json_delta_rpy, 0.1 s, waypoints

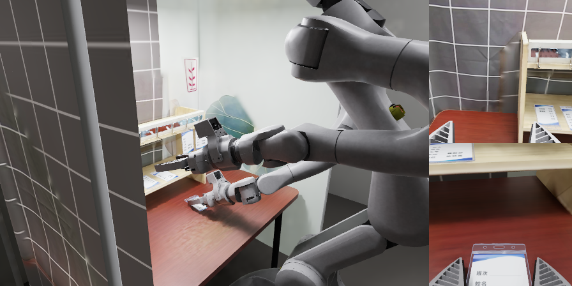R 476 -22 18, 84 -21 -50, -24 -97 0, 74. L 338 271 332, 93 2 -36, 1 -100 -2, 78. Camera -203 809 668, 54 -77 -34, -82 -58 0

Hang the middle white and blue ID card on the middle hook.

{"right": {"position": {"x": -2.8, "y": 1.5, "z": 0.3}, "rotation": {"roll": 0.1, "pitch": 0.2, "yaw": 0.1}}, "left": {"position": {"x": -0.5, "y": -0.5, "z": -1.0}, "rotation": {"roll": 0.0, "pitch": 0.1, "yaw": 0.0}, "grip": 0.66}}
